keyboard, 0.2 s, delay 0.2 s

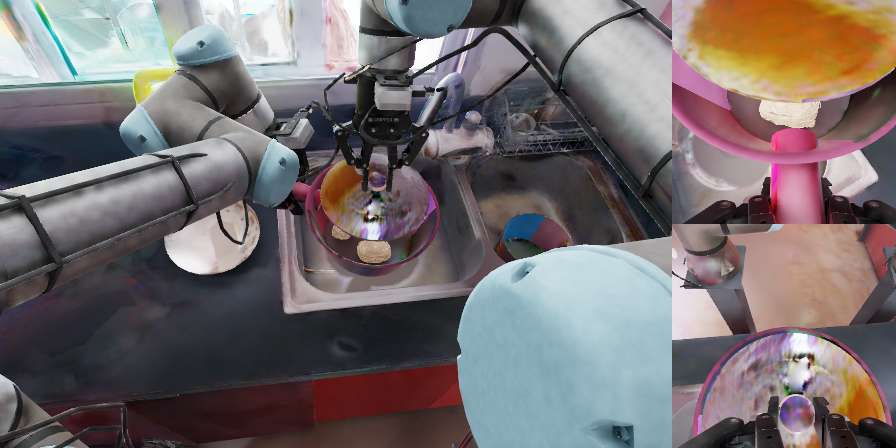R 80 536 424, 1 91 -42, -100 0 -2, 32. L -42 648 465, 39 91 -15, -36 0 -93, 37. Camera 954, 3 84 54, 100 -3 0

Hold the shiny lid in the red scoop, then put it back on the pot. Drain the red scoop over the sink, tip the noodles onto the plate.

R> w4 x32 L> a1 r8 w5 x37
